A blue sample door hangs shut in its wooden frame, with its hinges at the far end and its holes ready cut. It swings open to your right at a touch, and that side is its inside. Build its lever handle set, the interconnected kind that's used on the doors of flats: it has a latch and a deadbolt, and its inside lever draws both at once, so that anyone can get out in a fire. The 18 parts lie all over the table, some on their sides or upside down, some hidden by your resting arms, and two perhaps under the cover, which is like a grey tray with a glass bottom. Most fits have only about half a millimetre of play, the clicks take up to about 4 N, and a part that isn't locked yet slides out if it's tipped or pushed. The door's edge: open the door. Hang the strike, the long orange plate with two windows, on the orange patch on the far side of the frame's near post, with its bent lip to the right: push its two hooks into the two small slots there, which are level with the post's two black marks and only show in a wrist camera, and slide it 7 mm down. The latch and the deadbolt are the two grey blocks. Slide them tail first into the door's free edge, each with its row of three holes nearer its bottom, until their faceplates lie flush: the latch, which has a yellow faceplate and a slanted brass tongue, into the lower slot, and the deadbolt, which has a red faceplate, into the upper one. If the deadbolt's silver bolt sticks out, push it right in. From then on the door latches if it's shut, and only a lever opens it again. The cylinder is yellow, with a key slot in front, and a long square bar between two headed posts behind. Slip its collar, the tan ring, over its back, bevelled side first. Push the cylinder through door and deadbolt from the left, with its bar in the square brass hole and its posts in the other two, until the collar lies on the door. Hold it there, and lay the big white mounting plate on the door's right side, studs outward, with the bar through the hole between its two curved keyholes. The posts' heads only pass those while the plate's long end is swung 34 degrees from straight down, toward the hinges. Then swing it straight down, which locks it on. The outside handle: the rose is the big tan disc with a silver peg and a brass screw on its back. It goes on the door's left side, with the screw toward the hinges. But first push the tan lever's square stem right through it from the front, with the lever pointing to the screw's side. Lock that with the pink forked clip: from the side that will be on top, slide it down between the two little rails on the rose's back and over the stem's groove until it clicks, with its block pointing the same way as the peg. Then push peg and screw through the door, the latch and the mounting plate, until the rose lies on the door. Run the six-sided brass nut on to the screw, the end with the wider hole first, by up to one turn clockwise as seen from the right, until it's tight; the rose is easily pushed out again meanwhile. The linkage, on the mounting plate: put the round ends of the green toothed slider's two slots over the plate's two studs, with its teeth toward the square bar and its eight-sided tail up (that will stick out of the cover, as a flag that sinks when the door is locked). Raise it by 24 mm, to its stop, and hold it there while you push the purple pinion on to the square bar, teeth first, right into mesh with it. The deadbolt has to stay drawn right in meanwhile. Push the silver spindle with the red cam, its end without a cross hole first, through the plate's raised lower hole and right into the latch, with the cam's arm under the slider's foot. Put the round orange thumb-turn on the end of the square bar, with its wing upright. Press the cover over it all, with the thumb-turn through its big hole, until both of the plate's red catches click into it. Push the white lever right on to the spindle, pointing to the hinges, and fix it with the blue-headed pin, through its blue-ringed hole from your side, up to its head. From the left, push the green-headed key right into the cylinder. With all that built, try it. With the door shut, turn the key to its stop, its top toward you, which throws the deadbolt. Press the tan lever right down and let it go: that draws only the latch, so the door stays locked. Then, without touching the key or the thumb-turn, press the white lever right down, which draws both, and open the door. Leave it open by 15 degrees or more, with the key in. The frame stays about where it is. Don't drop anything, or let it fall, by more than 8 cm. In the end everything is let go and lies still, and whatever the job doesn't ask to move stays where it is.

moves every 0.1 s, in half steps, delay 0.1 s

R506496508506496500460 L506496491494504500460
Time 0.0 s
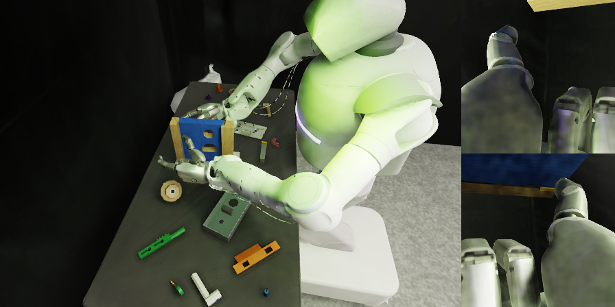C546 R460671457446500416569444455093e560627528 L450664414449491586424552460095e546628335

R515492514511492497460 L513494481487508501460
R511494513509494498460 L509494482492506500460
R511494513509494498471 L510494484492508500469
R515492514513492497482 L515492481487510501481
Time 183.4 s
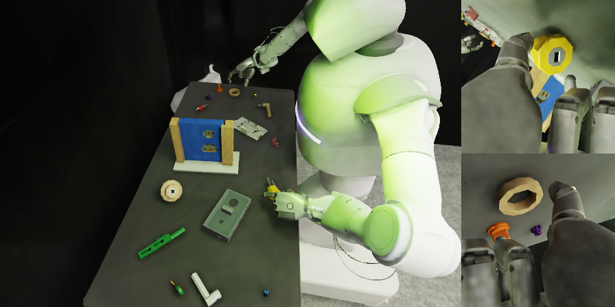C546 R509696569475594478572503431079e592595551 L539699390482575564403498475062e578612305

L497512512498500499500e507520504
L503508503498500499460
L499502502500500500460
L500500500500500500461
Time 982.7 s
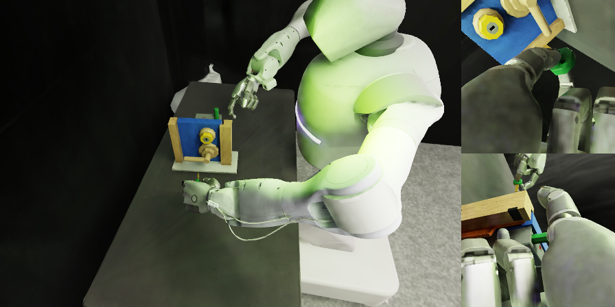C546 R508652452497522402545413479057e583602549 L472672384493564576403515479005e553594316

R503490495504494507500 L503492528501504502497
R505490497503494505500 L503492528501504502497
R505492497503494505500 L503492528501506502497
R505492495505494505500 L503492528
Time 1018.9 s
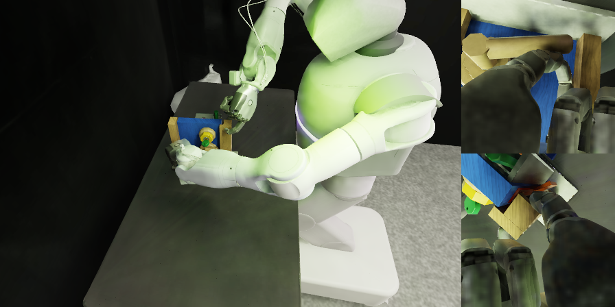C546 R496654436437575519521493597041e547561510 L457690427500593537425476561000e535625355

L502514501
L504514501
L504514501
L504514501e497494503
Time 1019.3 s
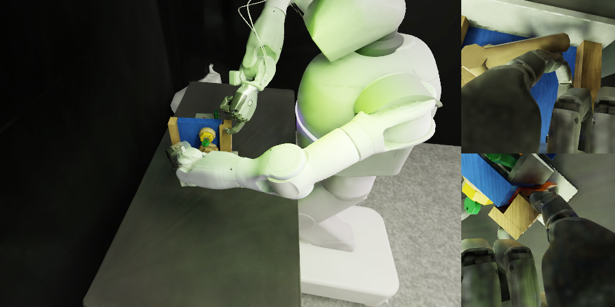C546 R496654436437575519521493597041e547561510 L458692427500593537425476561000e535626356

L506512502e495492503
L504508501
L504508501
L504510501
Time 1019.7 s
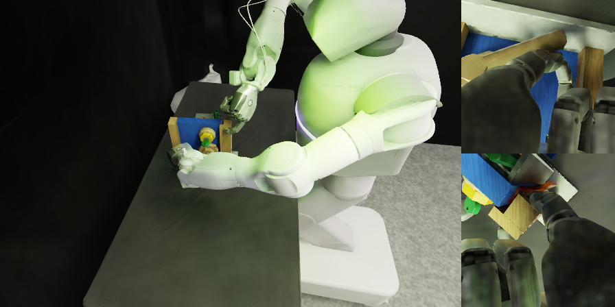C546 R496654436437575519521493597041e547561510 L458694427500593537425476561000e534625357

L504510499
L504508499
L504508501
L506508502
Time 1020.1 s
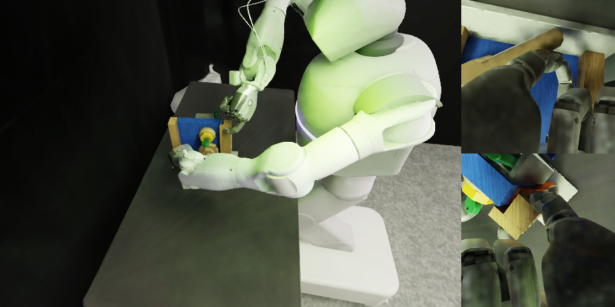C546 R496654436437575519521493597041e547561510 L459696427500593537425476561000e534626357

L506508500
L506508500
L504508501
L504510501
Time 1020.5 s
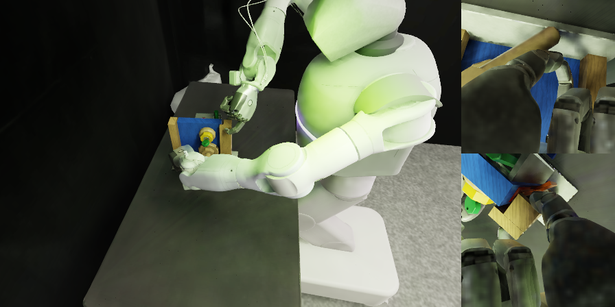C546 R496654436437575519521493597041e547561510 L459697427500593537425476561000e535626357

L504510499
L504508499
L506506500
L506506500
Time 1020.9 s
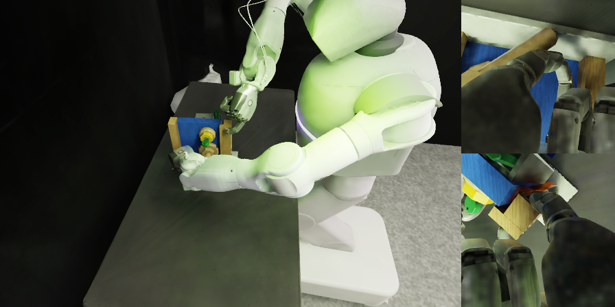C546 R496654436437575519521493597041e547561510 L459698427499593537425475561000e535627358

L506506500
L506506502
L506506500
L506506500
L506506500
L506506500
L506506502
L506506502
L506506500
L506506500
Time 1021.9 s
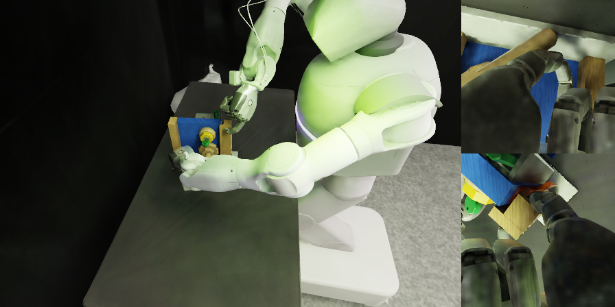C546 R496654436437575519521493597041e547561510 L459698427499593537425475561000e535626358

L506506500
L503494497
L502482494497502495500
L499486496
L496484499
L496478499
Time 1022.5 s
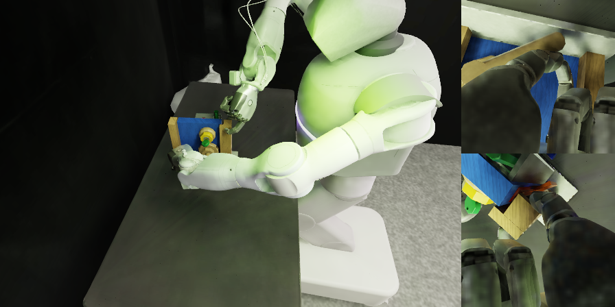C546 R496654436437575519521493597041e547561510 L459695427501593536425477562000e534625357

L494472498
L496484499
L501484498
L503478497
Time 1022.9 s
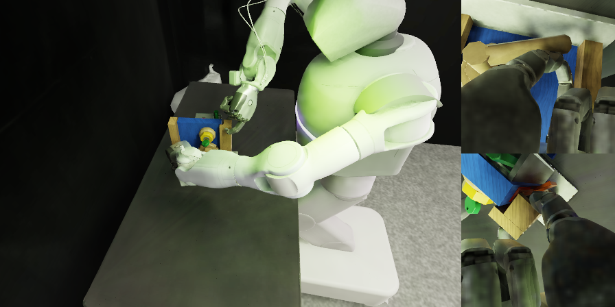C546 R496654436437575519521493597041e547561510 L458691427502593536425477562000e534623355

L499474496
L503474495
L508474494e498474475
L508476494e498474477
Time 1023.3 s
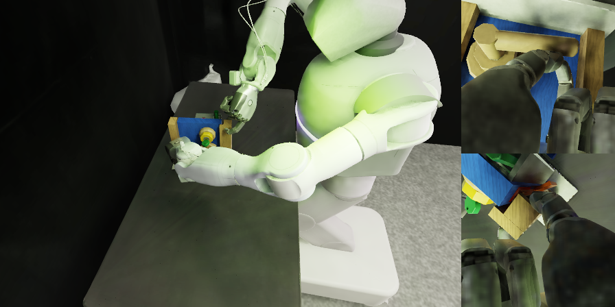C546 R496654436437575519521493597041e547561510 L459685426502593536425477562000e534620351

L509478488
L511482482
L508486484
L504494493
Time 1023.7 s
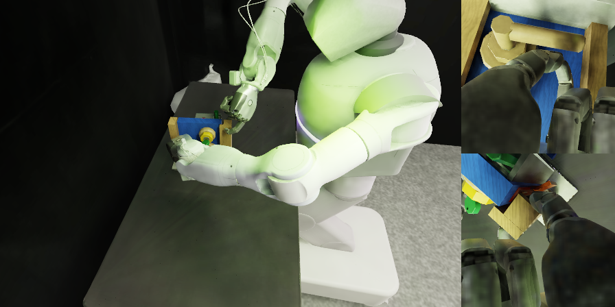C546 R496654436437575519521493597041e547561510 L461681424502593536425477562000e534617346

hold
hold
hold
R500500500500500500520
R500500500500500500520
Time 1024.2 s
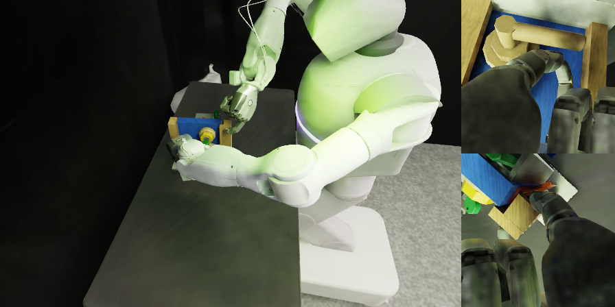C546 R496654436437575519521493597041e547561510 L461680423502593536425477562000e535616345

R500500500500500500518
hold
hold
hold
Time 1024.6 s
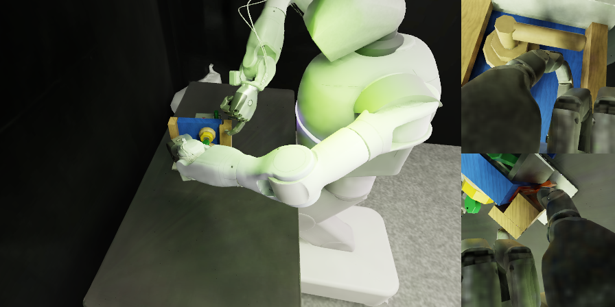C546 R496654436437575519521494598056e547561510 L461680423502593536425477562000e535616345

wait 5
R507492498 L499498487
R516482496 L498498477
R518476496 L497498472502498501500
R513480497 L498496477
R510480503497502497500 L500500485507492498500
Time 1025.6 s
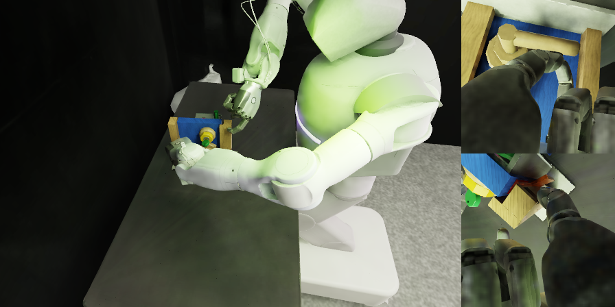C546 R499650436437575519521493598056e549560511 L461680419502593537424477561000e536616342

R510478509496504493500 L499502496513486497500
R510476511494504492500 L501504496514486495500
R507484506495502497500 L501502498507492498500
R497490512493504494460 L499502498507492498500
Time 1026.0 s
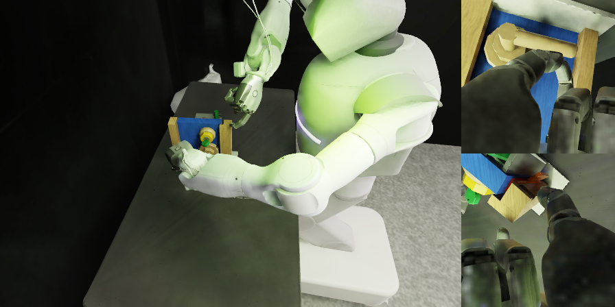C546 R501646437440578518523495597056e552558515 L461680418501590544419475553000e538618340

R492492521490506489460 L499502498511488497500
R489490526489508489466 L501504498513486497500
R489490526489506489486 L501504498513486497500
R489490524489506487500 L501504498511486497500
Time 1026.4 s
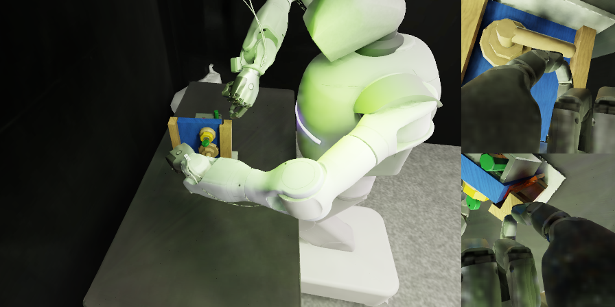C546 R500645441446583515526500596002e555560519 L461681417499587550415473545000e539620338

R491490525489508487500 L501504498511486497500
R491490527489508489500 L499504498513488497500
R489490526489506489500 L499504498513488497500
R494494515492504492500 L501502498507492498500e501498496
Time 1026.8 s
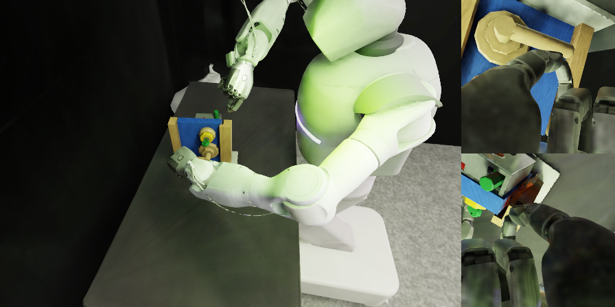C546 R497642447456589510532505595000e558562525 L461682417495581558410472532000e542622336

R494496515492506492500 L501502498507490498500e503498495
R492496523490506489500 L496500499511486497500
R491494527489508487500 L501506498514486495500
R491494525489508487500 L501504498511488497500
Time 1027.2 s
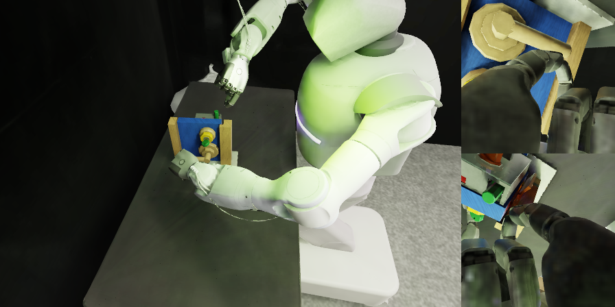C546 R496641451463593506536509593000e560564529 L460682417492577563407472522000e543624335

R489496524489508487500 L501504498513486497500
R489498524489510487500 L499502498515484498500
R491500527487512486500 L501504496514484495500
R493500519490508489500 L501504498509488496500
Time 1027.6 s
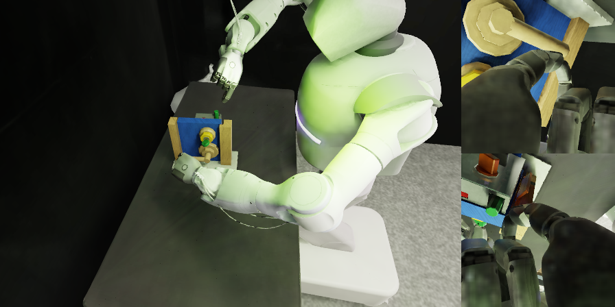C546 R494641455471596501543512590000e561566531 L460683416487571569405472511000e545626334

R493502519492510490500e502500501 L501504498511488497500
R490504522490512485500e502500501 L499502498516484496500
R489504526488514484500 L499506498516482496500
R494504515494508490500 L501504498509490498500
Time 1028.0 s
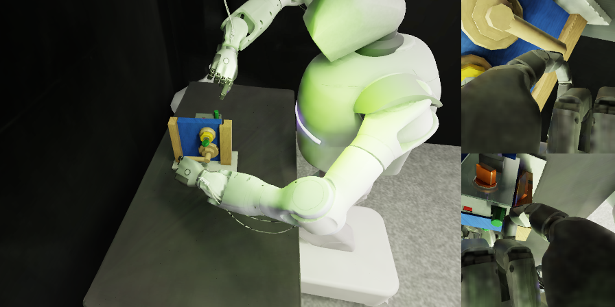C546 R492641461482598495552514584000e562568532 L460684415481564574403476496000e548629334

R494506513494508490500 L502502499511490499500
R491510518491514485500 L498502499516484496500
R492512523490516485500 L501506498516482494500
R492514521490516485500 L500504500516482496500
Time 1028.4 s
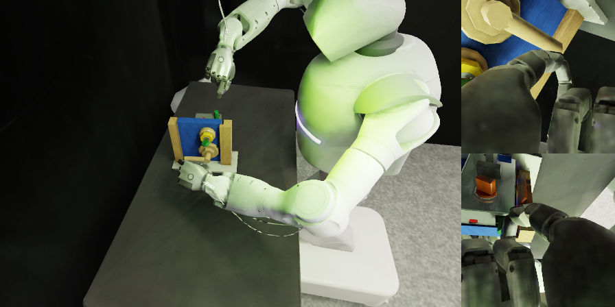C546 R490642464489599491559513579000e562569533 L460684415476558577403478486000e549632334

R490516522492516483500 L501506498516482496500
R490516520492516483500 L501504498516482496500
R493518517492516483500 L501504498516482496500
R493520517494516484500 L500504500518482496500
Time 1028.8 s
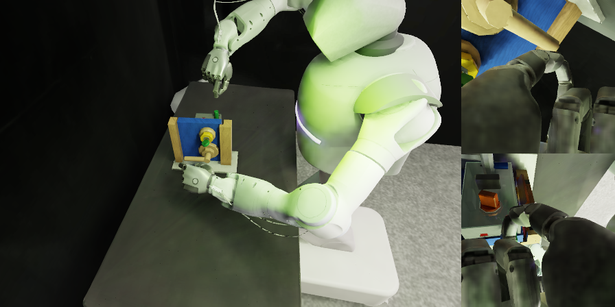C546 R488646469501599484571510570000e561573534 L460685414466549580406485469000e552636334

R493520517493516486500 L500506500518482496500
R494520515493518486500 L500504500516484496500
R494524515493518486500 L501504498514486495500
R492524514493518486500 L501504498511486497500
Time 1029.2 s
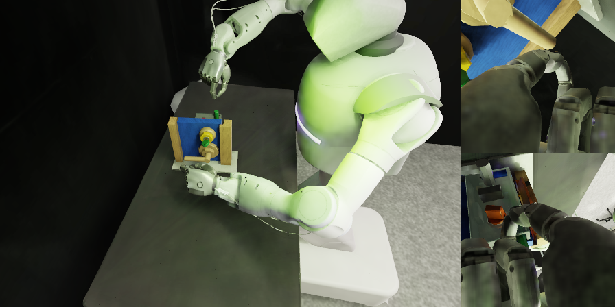C546 R487650472509597479580505560000e560576534 L460686414457540581411492456000e554639336

R496516509496512491500 L502502501507492498500
R497516505496510493500 L500500506504496499500
R496522507494514490500 L500500508
R496528509497518489500 L501500511502496499500
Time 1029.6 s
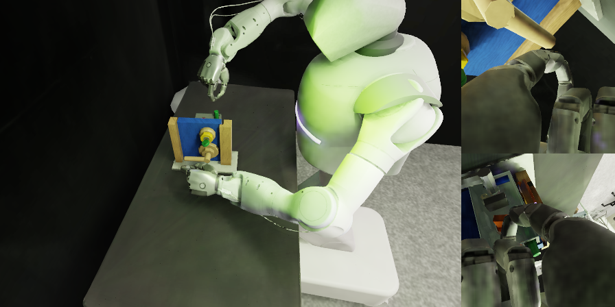C546 R486654474515595474586501551000e559578534 L460687414453537580413495451000e555641337

R496522507498514491500 L500500508
R497522503496512493500 L500500506
R497526503496514493500e502524507
R497528503498516493500e502526509 Le512512503
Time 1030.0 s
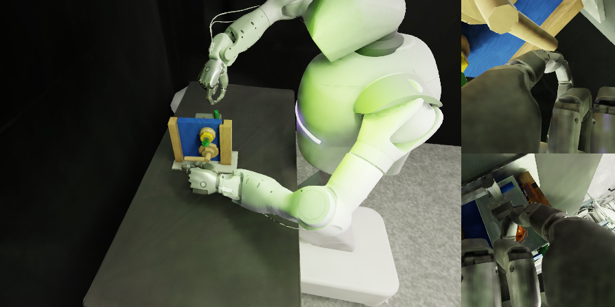C546 R485660475518594470591496542000e558581534 L460687416452537580414497450000e555642338

R498528506498516493500 Le512512503
R499516502497510495500
R498518499499510496500
R497524497499512496500
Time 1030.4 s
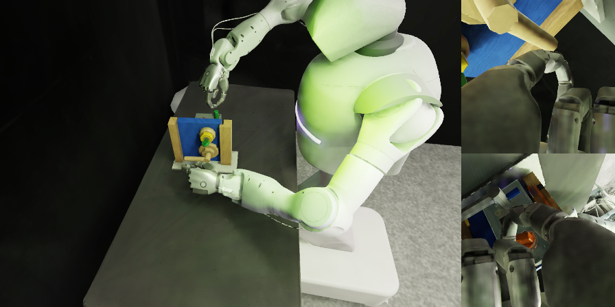C546 R485665476519592467594493533000e558585535 L460687416452537580414496449000e556643339

R499528496499512496500
R499528498499514496500
R501526498499514496500
R501516498499508498500 Le510510503
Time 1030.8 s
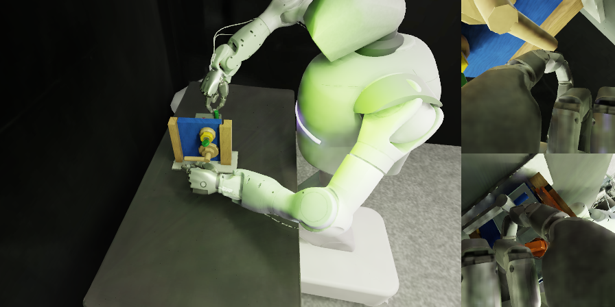C546 R484670475519592465597489524000e557587535 L460687416452537580414496449000e557643339

R499516496499508498500 Le510510503
R499524496501512498500
R501528496501512498500
R499526496499512498500
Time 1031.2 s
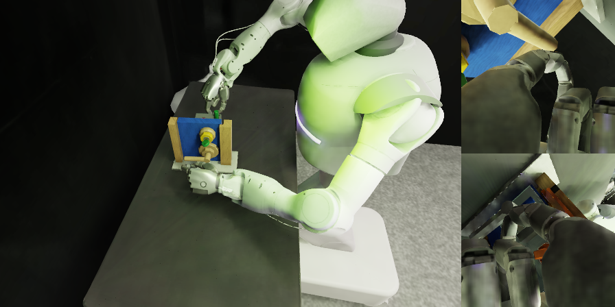C546 R485675474518591463598488516000e557589535 L460687416452537580414496449000e558644339

R499522496499510498500
R499520496501508498500
R499514496501506498500
R501512496501506498500e503514503
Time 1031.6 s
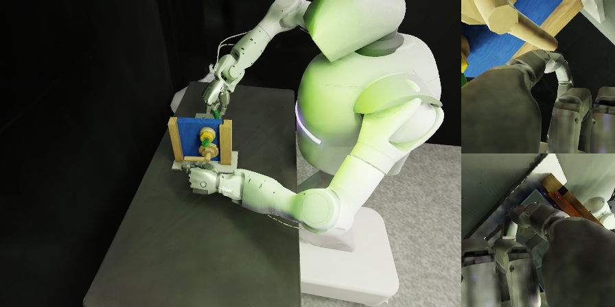C546 R485680474517591462599486510000e556591534 L460687416452537580414496449000e558644339

R501514498501508498500e503516503
R500516500499508498500 Le509510504
R499512498498506499500 Le509510504
R499512498500506500500
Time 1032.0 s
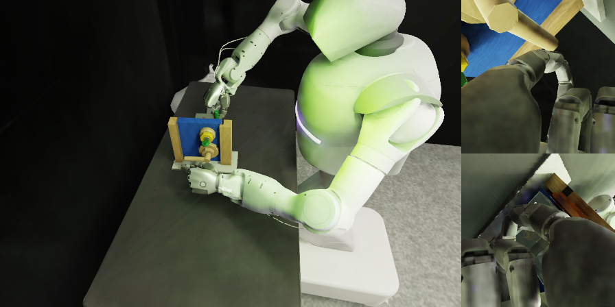C546 R485683473516591461599484505000e556593535 L460687416452537580414496449000e559645339

R501510498
R501510498501504498500
R499508498
R499508498500504500500
